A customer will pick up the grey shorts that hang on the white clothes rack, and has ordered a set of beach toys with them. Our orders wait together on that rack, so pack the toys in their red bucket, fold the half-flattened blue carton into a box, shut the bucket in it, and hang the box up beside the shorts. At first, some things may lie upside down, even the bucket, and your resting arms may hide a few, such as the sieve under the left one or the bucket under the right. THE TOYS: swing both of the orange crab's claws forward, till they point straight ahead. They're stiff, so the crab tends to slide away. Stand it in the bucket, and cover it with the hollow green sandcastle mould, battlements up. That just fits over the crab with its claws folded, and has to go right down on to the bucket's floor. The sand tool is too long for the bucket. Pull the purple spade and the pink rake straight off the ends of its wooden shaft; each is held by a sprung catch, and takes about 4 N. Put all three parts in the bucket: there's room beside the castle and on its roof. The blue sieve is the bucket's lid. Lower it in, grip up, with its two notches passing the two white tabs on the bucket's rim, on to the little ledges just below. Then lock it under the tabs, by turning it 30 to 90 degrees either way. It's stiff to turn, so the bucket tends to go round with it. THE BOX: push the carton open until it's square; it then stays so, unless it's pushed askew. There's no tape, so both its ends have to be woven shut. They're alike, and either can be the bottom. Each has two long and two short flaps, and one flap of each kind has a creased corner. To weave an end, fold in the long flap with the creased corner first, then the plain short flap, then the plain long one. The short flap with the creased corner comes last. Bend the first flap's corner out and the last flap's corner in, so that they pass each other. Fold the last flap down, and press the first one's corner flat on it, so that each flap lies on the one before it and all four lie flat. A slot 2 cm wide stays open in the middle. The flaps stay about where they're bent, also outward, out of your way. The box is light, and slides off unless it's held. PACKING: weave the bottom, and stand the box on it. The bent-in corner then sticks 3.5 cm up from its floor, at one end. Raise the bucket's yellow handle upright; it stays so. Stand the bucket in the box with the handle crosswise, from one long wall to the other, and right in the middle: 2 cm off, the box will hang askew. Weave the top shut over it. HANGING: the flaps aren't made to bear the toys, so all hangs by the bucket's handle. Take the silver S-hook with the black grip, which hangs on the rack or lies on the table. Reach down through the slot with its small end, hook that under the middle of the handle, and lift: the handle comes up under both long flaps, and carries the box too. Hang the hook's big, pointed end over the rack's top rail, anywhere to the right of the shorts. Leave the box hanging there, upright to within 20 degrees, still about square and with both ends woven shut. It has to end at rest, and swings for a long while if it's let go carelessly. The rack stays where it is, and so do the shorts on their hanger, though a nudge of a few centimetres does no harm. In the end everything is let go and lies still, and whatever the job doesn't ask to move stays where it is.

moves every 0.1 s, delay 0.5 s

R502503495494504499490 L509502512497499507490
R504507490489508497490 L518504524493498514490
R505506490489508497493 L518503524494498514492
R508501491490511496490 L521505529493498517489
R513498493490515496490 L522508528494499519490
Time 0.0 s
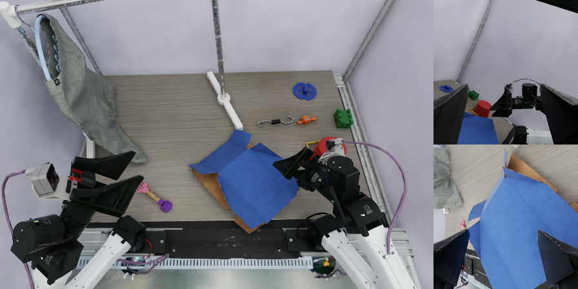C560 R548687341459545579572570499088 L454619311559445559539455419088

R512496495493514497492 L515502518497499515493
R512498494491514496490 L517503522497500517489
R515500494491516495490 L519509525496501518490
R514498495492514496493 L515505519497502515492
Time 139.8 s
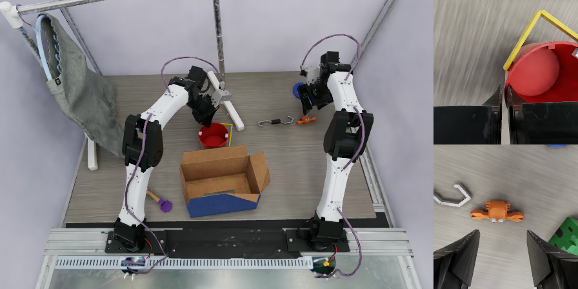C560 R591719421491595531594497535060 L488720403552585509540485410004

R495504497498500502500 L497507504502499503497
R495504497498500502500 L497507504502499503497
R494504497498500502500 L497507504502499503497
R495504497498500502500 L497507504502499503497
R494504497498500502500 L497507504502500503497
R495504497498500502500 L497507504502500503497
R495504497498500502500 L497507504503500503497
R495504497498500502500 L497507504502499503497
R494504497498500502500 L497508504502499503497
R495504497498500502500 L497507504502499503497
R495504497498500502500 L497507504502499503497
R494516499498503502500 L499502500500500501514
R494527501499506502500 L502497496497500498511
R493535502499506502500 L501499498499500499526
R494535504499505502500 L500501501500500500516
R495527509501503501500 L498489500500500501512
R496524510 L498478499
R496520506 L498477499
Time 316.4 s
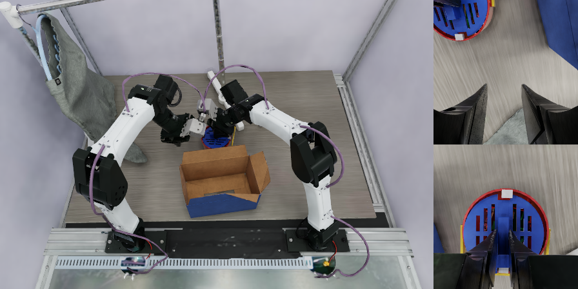C560 R491714388432573508513501599013 L465696370547588499479511403039

R500499507501507502490
R499499506503502503490
R499499505505497504490
R501500504503497504490
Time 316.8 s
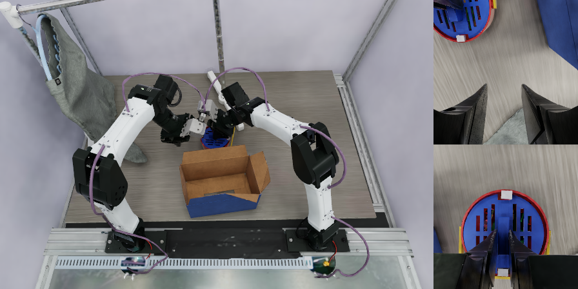C560 R491714388430571510515501599013 L465696370547588499479511403039

R503501504501498503490
R502500504
R502500504
R502500505
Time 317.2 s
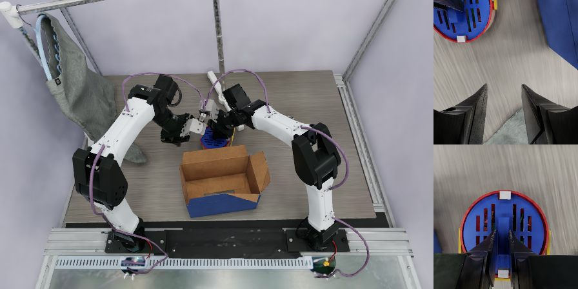C560 R491715387429569512518501598013 L465696370547588499479511403039

R502501505
R502500505
R502501505
R502501505
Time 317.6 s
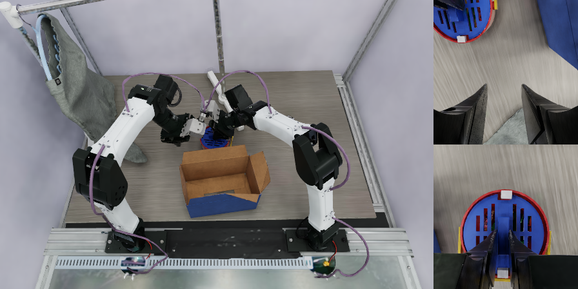C560 R491715387427567511516501599013 L465696370547588499479511403039

R502500505
R502500505
R502501505
R502500505
R501500505
R502501505
R502500505
R502500505
R502501505
R502500505
R502500505
R501500505
R502500505
R502500505
R502501505
R501500505
R502500505
R502501505
R500501504501502503490
R498501503501503504490
R498502503501503505490
R497502503500503504490
R498502503500502502520
R500502503500501500520
R501502503500501500519
R501502503
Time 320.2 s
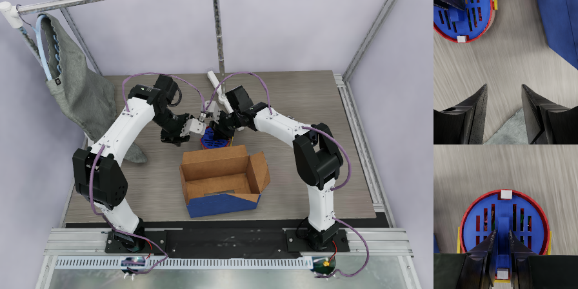C560 R491715387426566511516501599013 L465696370547588499479511403039

R507489501501500500500
R512477500501498500500
R517469499501500500508
R519466501500502499508
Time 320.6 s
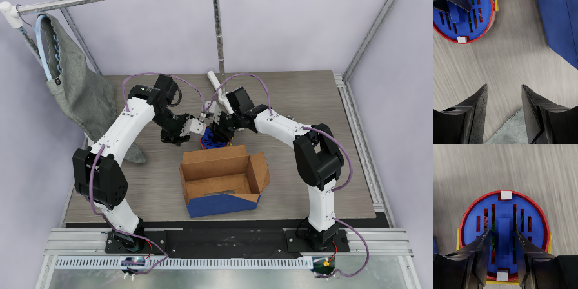C560 R491715387424564512516500599032 L465696370547588499479511403039

R516475505494507502506
R513485507488511505500
R512495508481515508500
R512499507477517509500
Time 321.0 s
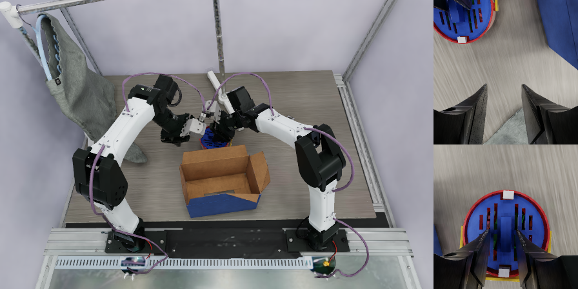C560 R492713386424564511515501599033 L465696370547588499479511403039

R510499507475518511500 L504501504498498502500
R509499506475517512500 L508502508496497504500
R509500506475517512505 L513503513496496505500
R511500506475517512505 L515507514494497506500
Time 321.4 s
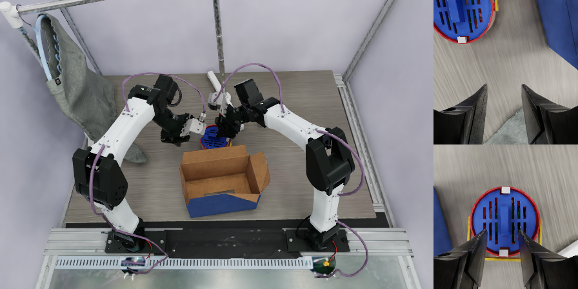C560 R496704387422561513520504598040 L465696370547588499479511403039

R512499507476516512506 L517511510494497506500
R512497507476516512500 L517511510494498506500
R513495508477516512500 L516511509495497506500
R514494508478516512500 L517511510495498506500
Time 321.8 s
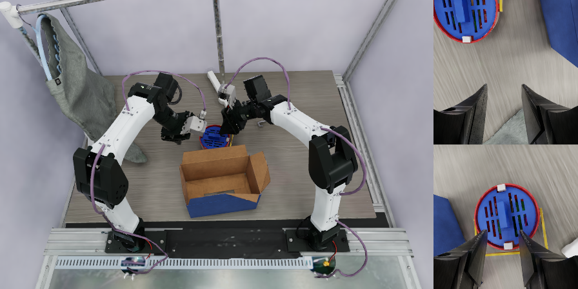C560 R499703388418556513533527591040 L466695373547588501481511403039

R516494508478515513500 L517512509496497506500
R517494508478515513500 L517513509496498506500
R518495509479515514505 L518514507496497507500
R519497508479515514505 L518514508496498507500
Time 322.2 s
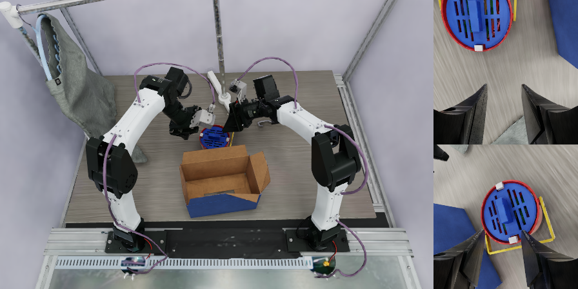C560 R503702390415550514542549576046 L472696378545589499482507402039

R519500508479515514505 L518516507496497507500
R519502509480515514500 L518517506496498506500
R517509511480516514500 L517518505496497506500
R516515512480517513500 L518517505496498506500
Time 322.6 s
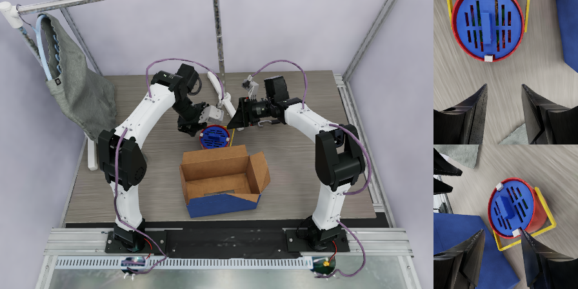C560 R508701391412544517545568557047 L477698382543590497483505402039

R512520513482518512500 L517517504496498506500
R509523514484517510500 L516516502497498506500
R507525515487516508500 L512516499497498506500
R505521516491512505500 L507512498497498506500
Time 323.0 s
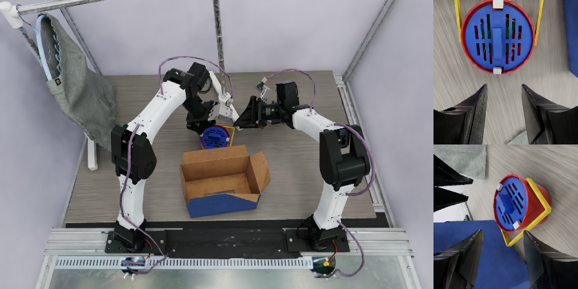C560 R515703392410536522542585532052 L484701385541591496485502401039

R504524516492511503500 L504509499498499504500
R504525515493511502500 L502507499499500503500
R504528512493510501500 L501508498499501503500
R504530511492510501500 L502508498499501503500
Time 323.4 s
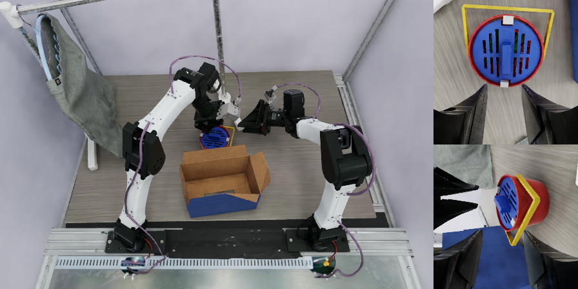C560 R518706392409531528536592514052 L489704387539592495486500401039

R504529512493510500500 L502507498500502502500
R503527511493510500500 L502507499
R503527511493509500500 L503507499
R503525510494508500500 L503507499
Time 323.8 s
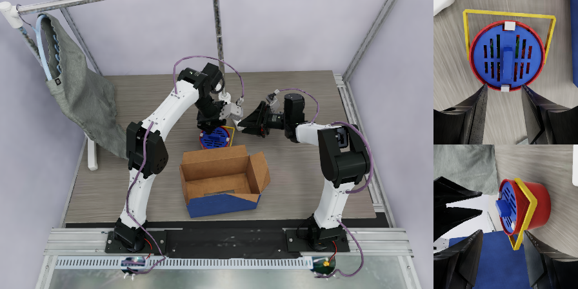C560 R518708393409528532532595507052 L490704388538592494487500401039

R503523510495507499500 L503507499
R503521509496507498500 L503507499
R503520509497506498500 L503507499
R503520509497506498500 L502507499
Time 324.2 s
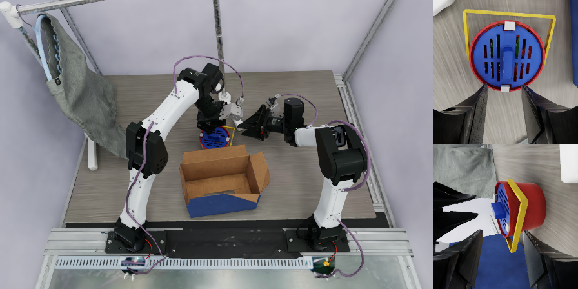C560 R518711393410527534530596501052 L490704388538592494487500401039

R503520508496505498500 L502507500
R503520508496505497500 L500505500
R503521508496505497500 L499504501
R503521508496505497500 L499503501
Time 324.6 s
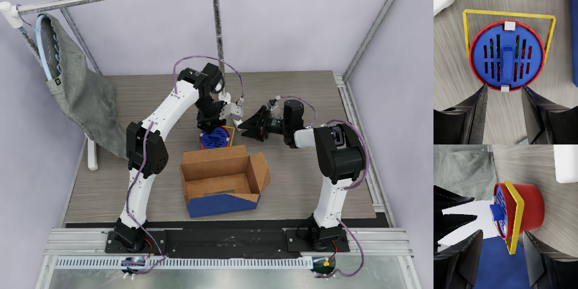C560 R518712393411527536528596499052 L491705388538592494487499401039

R503521508496505497500 L499503501
R503521508496505497500 L499503501
R503521508496505497500 L499503501
R502518507496505498500 L499503501
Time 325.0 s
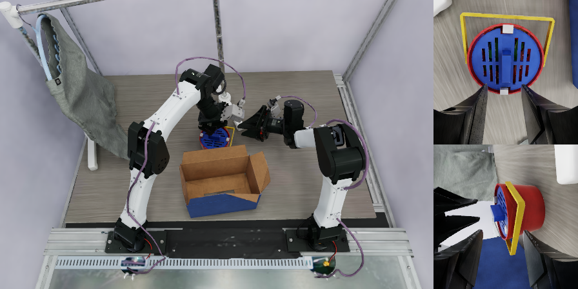C560 R518712393411526536528596500052 L491706387537593494486499401039

R502511505498503498500 L499503501
R501502504 L500503501
R500499502 L500503500
R500498502 L500502500
R500498502 L500502499
R500498502 L500503499
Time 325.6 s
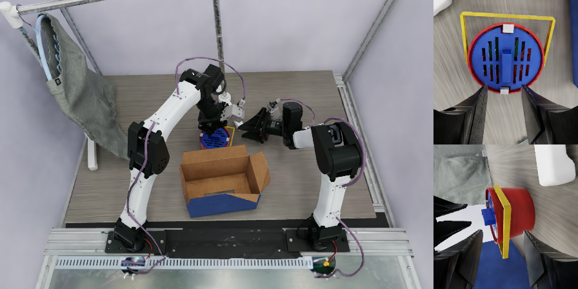C560 R518717395412530538530595495052 L491706387537593494486499401039

R500498501 L500502499
R500498501 L500502499
R500498501 L500502499
R500498501 L500502499
R500498501 L500502499
R500498501 L500502499
R500498501 L500502499
R493498505501502501500 L501509500501502499500
R486498509501503501500 L501516501502503499500
R480498509501503501500 L502520500501502499500
R476498509 L504513501503501498500
R474497509 L507506503504500497500
R477495510501501502500 L507505502504500497500
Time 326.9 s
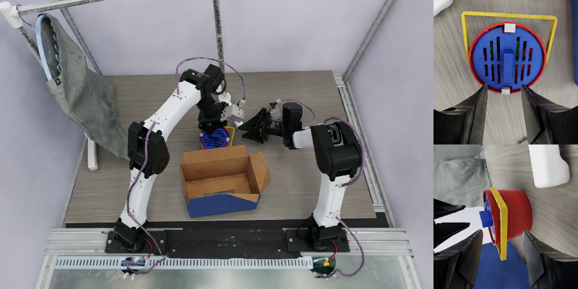C560 R519718395413530539531595494052 L491706388537593494485500401039

R483495509 L506498503504499497500
R486496508 L506497503503499497500
R487496507500502502500 L506499502502499497500
R486496507 L506502501502499498500
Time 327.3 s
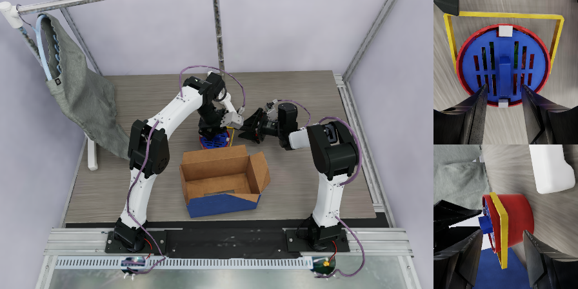C560 R514719396414531540531595493052 L491715387535593491484496401039

R485496506 L506504499
R488495506 L506503499
R493496503502499501500 L504502499
R496497500502497501500 L503500498500500499500
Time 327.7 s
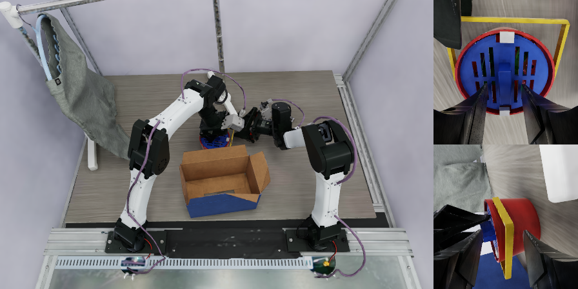C560 R510719397414531540531595493052 L492717387535593492483498401039

R497497499502497501500 L503500498
R497497500502498501500 L503500498
R497497500 L503500498
R497497500 L503500498
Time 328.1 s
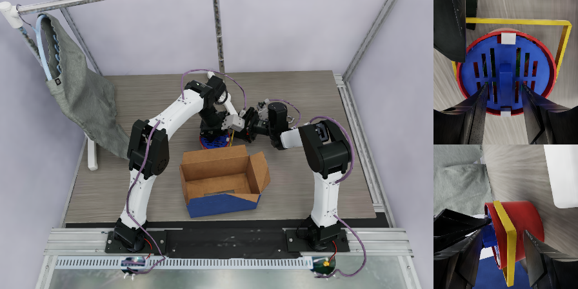C560 R507719398414531540531595492052 L492717387535593493483499401039

R497497500 L503500498
R497497500 L503500498
R497497500 L503500498
R497497500 L503500498
R497497500 L503500498
R498497500 L503500498
R498498500 L503500498
R499498500 L503500498
L503500498
L503500498
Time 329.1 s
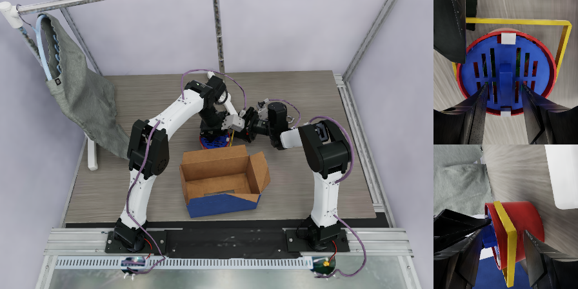C560 R507719398414531540531595492052 L492717387535593493483499401039

R499500499500499500460 L503498497499500499494
R499500499500499500460 L502497496499500499494
R499500500500500500460 L503498497499500499461
R499500500500500500486 L503498498500500498465
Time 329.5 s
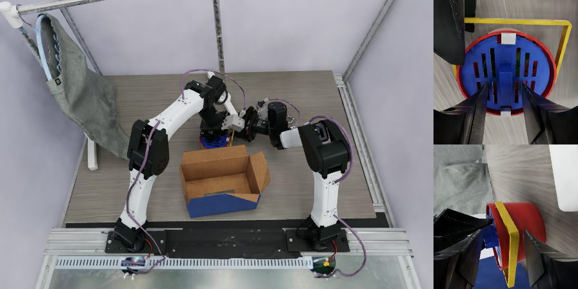C560 R506719398413530540530595494052 L492717387535593493483499401039

R500502499499500499491 L503498498500500498477
R500503499499500499491 L502498498499500499488
R500503499499500499491 L502498498499499499488
R500503499 L502498498499499499488
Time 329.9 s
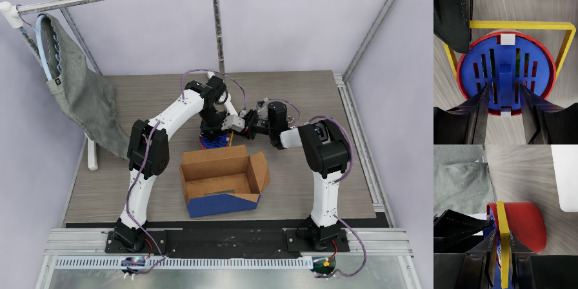C560 R506718398413529540530595494012 L492717387535593493483499402029

R500503499 L502498498
R500502499 L502498498
R500502499 L502498498
R500502499 L502498498
R500502499 L502498498
R500503499 L502498498
R500503499 L502498498
R501502499 L502498499
R500502499 L502498499
R500502499 L502498499
R500502499 L502498499
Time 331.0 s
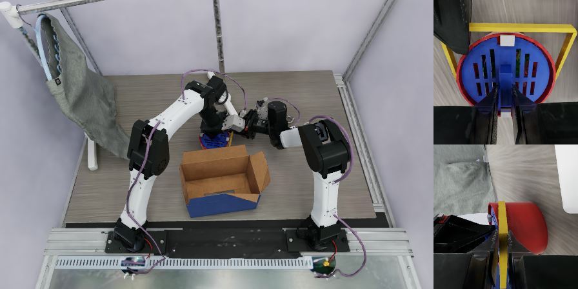C560 R506718398413529539530595495010 L492717387535593493483499401012

R500502499 L502498499
R500502499 L502498499
R500502499 L502499499
R501502499 L502499499
R500502499 L502499499
R501502499 L501499499
R501502499 L501499499
R500502499 L502499499
R500502499 L502499499
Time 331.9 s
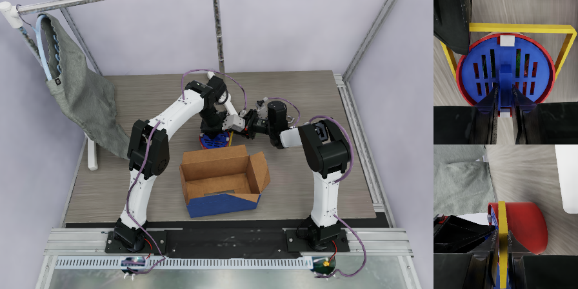C560 R506718398413529539530595495010 L492717387536593493484499401013

R501502499 L502499499
R501502499 L501499499
R501502499 L501499499
R500502499 L501499499
R500502499 L502498499
R501502499 L500505501501499500490
R501502499 L499511504501497501490
R500502499 L496508508501489501490
R500503498499498499491 L493506512502481501490
R501503499 L493506514502474501490
R501503499 L492505516502471500490
R501503499500498500491 L493505516503469500490
R502503500500497500491 L494505515503467500490
R502503500 L496505514503466500490
R502503500 L495505515503465500490
R503503500 L495505515503465501490
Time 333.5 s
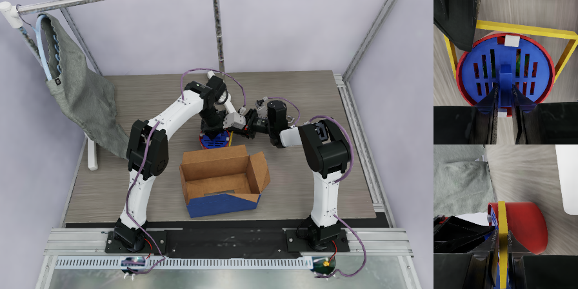C560 R506718398413530539530595495010 L492717387536593497496498400013

R503503500 L495505515503465500490
R503503500499497501491 L495505516504464500490
R504503500 L494505516504464500490
R504503500499497501491 L494505516504463500490
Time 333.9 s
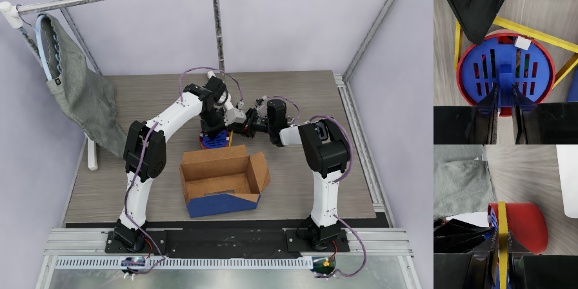C560 R506718399412530537531595496010 L492717387536593506523497403013

R503503499 L494505516504463499490
R503503499499497500491 L494505516504463499490
R503503497498497501491 L494505517504462499490
R504503497497498501491 L492505515503470500490
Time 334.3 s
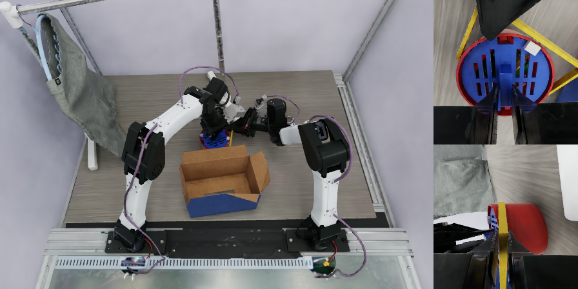C560 R506718399412530537531595496010 L493717387532594513544497410013

R503504496495500502491 L489505515502479500490
R503504495495500502491 L489505513503486501490
R503504495495499502491 L490505512503491501490
R503504495495500502491 L491506510504493501490
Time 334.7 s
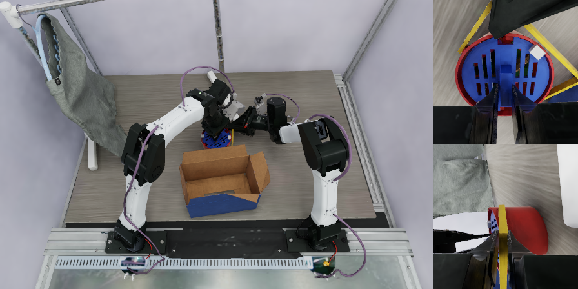C560 R506718401412530537532595499010 L494717387528594520563498423013

R503504495495500502491 L492506509504494501490
R503504495495499502491 L492506509504494501490
R504504495495500502491 L492505509503494502490
R504504495495500502491 L491505509503494502490
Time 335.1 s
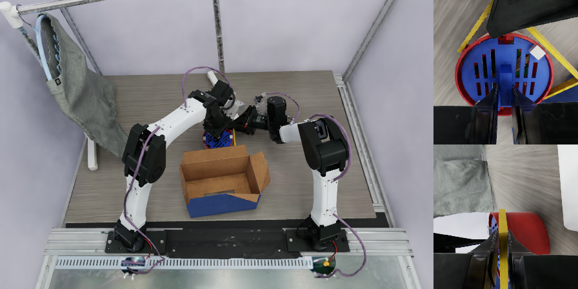C560 R506717401412530537532595500010 L496717386527594522570496429013

R503504495495499502491 L491506510503493502490
R503504495495500502491 L490505510503493502490
R503504495495500502491 L490505510503493502490
R503504495495499502491 L490505510503493502490
R504504495495500502491 L491506510503493502490
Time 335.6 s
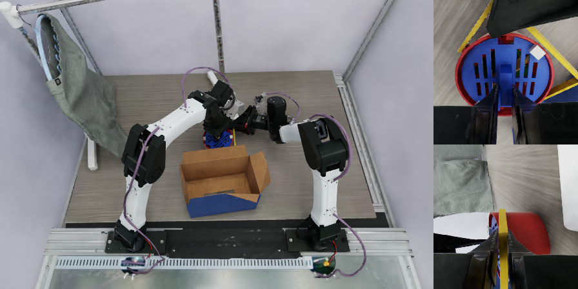C560 R506717401412530537532595500010 L496717386527594522570496429013

R504504495495500502491 L491505510503494502490
R503504495495499502491 L492505509503494502490
R503504495495500502491 L492505509503494502490
R503504495495500502491 L491505509503494502490
R503504495495500502491 L492505509503494501490
R504504495495500502491 L491505509503494501490
R504504495495500502491 L492505509503494502490
R503504495495499502491 L492505509502494502490
R502504494495499502491 L492505508502495502490
R502504494495499502491 L492505508502496502490
R502504494495499502491 L492505508502496502490
R502504494495499502491 L492505508502496502490
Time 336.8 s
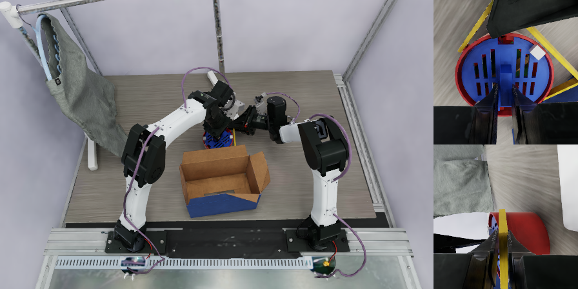C560 R506717401412530537532595500010 L496717386527593523571497429013

R502504494495499502491 L492505508502496502490
R502504494496499501491 L492505508502496502490
R502503494496499501491 L492505508502496502490
R502503494497499501491 L492505507502496502490
R502504494497499501491 L493505507502497501490
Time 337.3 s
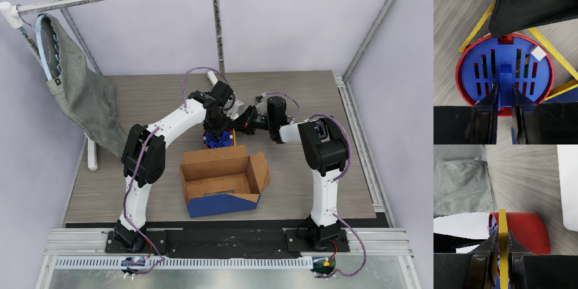C560 R506718401412530537532595500010 L496717386527593523571497430013

R500501501501500500521 L498505501500500500490
R499499508505501498521 L503505495498503499490
R502500505505502499530 L501504498499501500514
R505501504506504499512 L498503500500500501506
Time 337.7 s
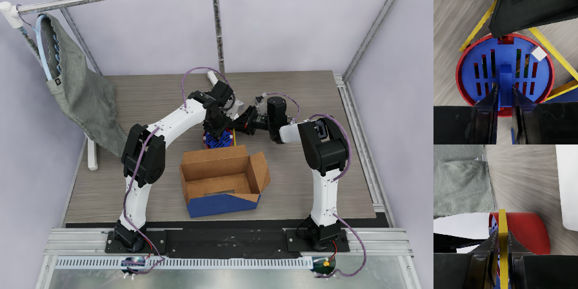C560 R506718401412529537531595499010 L495717386527593524572497430013

R506499504508505499518 L498503500500500501523
R507498505509505499511 L497502501501501502515
R505493508509504500508 L496489500501502503513
R503490510508503500500 L494475500501502503500
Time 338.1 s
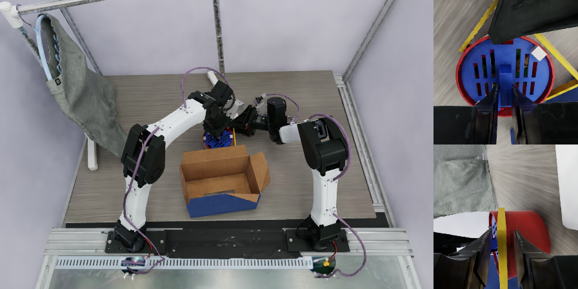C560 R506718401411530536531595498032 L496717387527593524572497431013

R503489510507503500500 L494463500500502504500
R503490510507503500500 L495454501501503503500
R503491510507503500500 L482460497505502499500
R503491510507503500500 L466472489509502496500
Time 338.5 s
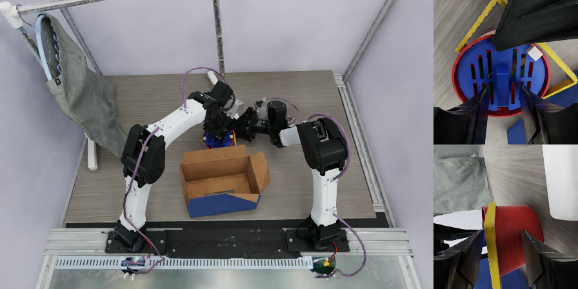C560 R507721398412530536531595497050 L496717386528593523573494432035

R503491510507503500500 L460480486510502496500
R503491510506503500500 L460467492515502491500
R503491510506503500500 L468456502521502487500
R503492509506503500500 L470462500520503488500
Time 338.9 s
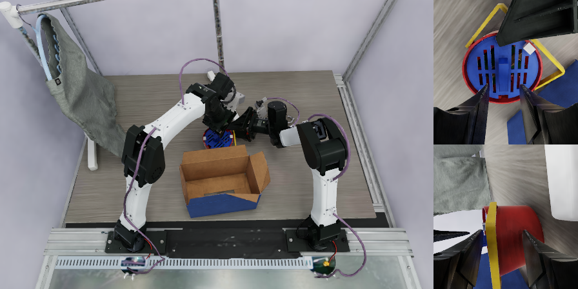C560 R507721398411529536531595498050 L497706388529592526574495432035

R503492509505503499500 L467466497518502490500
R503492508505503499500 L468467497518502490500
R503493508505503499500 L468470496517502491500
R503493508505503499500 L466469494518502491500
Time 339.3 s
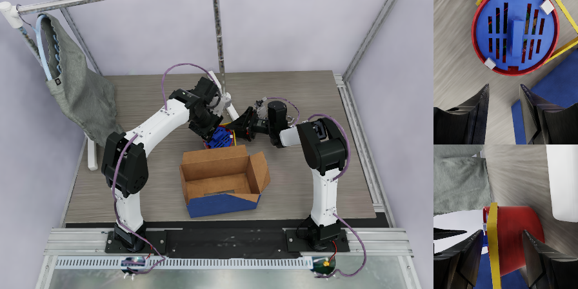C560 R507720399411529536530595499050 L483704380530590530576496435035

R503493508505503499500 L467468495518502491500
R503493508505503499500 L469470494518503492500
R503493508505503499500 L480475498515504494500
R503493508505503499500 L484479498512504495500
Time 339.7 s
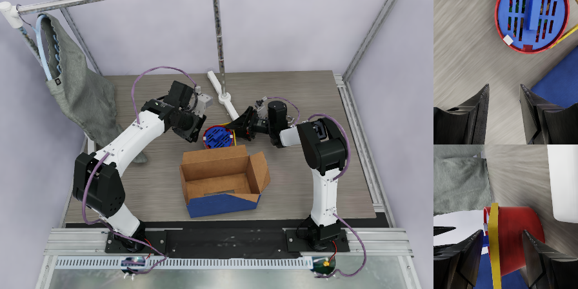C560 R507720399411528536530595499050 L472699377535584540578497438035

R502493507505503500500 L487483499510504496500
R501493506504502500500 L485486497509503497500
R500493504503501500500 L485485497509502498500
R500494502 L489484497509503498500
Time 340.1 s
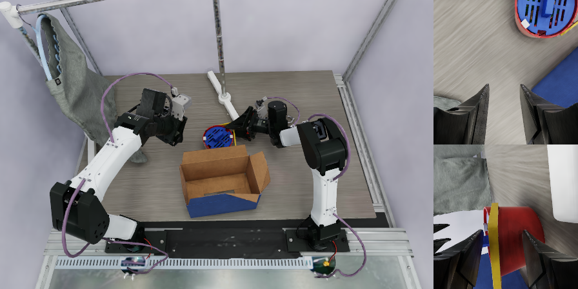C560 R507720399411528537530595499050 L461693374540576552581497442035

R500494501 L492485499509503498500
R500495501 L493487499508503499500
R500495501 L493488499508503499500
R500495501 L493487500508503499500
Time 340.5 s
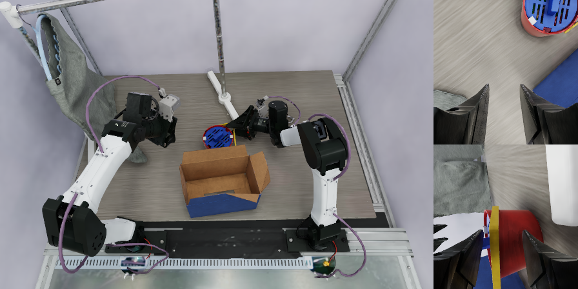C560 R507720400412528539531595501050 L455691372541572556582496444035

R500494501 L492488499508503499500
R500494501 L495488501507504500500
R500495501 L498490501506505501500
R500495501 L501490502506505501500
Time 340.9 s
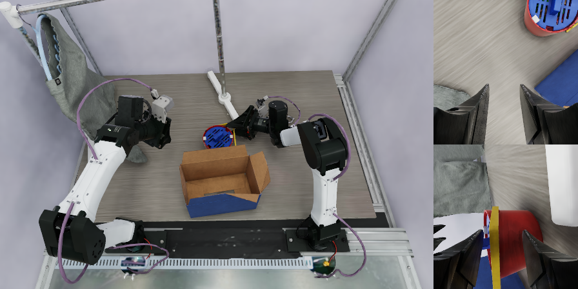C560 R507720400412528539531595501050 L452689371542569559584496445035

R499494501 L501491502506505501500
R499495501 L501491502506504501500
R499495501 L501491502506504501500
R499494501 L500491502506504501500
